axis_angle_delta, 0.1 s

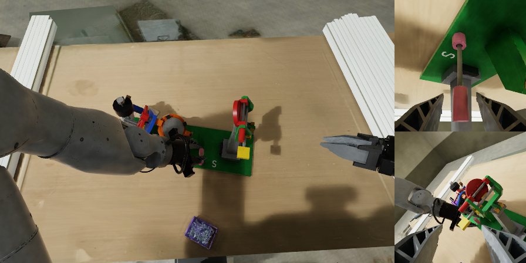R 278 -246 341, 47 81 -35, 53 -58 -62, 42. L 370 -17 101, 22 -68 -70, 95 30 0, 35. Camera 101 15 757, 46 -2 -89, -5 -100 0

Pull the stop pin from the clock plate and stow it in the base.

right position: 0.0 0.0 0.0; rotation: -0.07 -0.55 0.83 0.1; gripper: 4.1
left position: -0.3 0.8 0.9; rotation: 0.08 -0.87 -0.48 0.1; gripper: 3.9
